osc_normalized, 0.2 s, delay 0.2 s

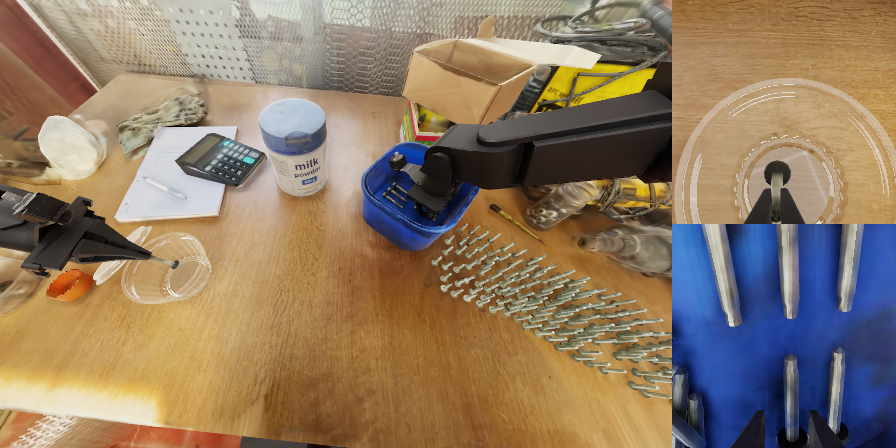R 501 -164 27, 7 -15 -99, 73 -66 15, 20. L 332 340 97, 2 -74 -68, -100 -1 -2, 4. Base. Camera 218 26 410, 52 2 -85, 6 -100 1

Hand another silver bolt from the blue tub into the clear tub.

[0.012, -0.004, -0.031, 0.008, -0.007, -0.011, 0.59, -0.001, -0.004, -0.006, -0.004, 0.001, -0.001, 1.00, 0.000, 0.000, 0.000]
